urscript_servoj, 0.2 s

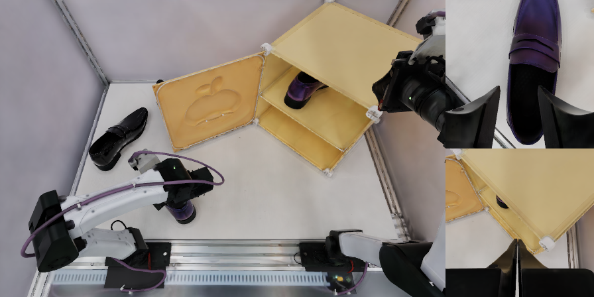R joints 4 72 124 -74 0 0, 255 -285 479, 93 7 -37, 8 -100 1, 0. L joints -58 76 56 -88 -45 -112, 165 223 137, 49 54 -69, 73 -68 -2, 45. Camera -114 16 859, 51 3 -86, 1 -100 -3
servoj([0.0644, 1.2594, 2.1726, -1.2939, -0.0020, -0.0043]) # right
rq_move(255) # right
servoj([-1.0045, 1.3200, 0.9847, -1.5293, -0.7795, -1.9464]) # left
rq_move(123) # left

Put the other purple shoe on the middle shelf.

servoj([-1.0018, 1.3059, 0.9364, -1.5562, -0.8004, -1.9309]) # left
rq_move(124) # left
